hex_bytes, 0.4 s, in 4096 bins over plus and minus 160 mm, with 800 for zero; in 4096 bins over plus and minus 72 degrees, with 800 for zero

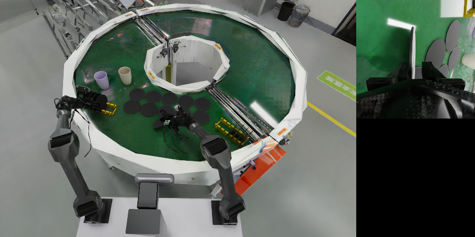R -57 939 616, -58 69 43, -56 -73 40, 18. L -466 895 709, 25 74 63, -95 9 29, 17. Camera 1011, 2 83 56, 100 -3 0

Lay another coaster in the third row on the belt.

7FC8007F28017FE8068FD8038068528028027FFD12
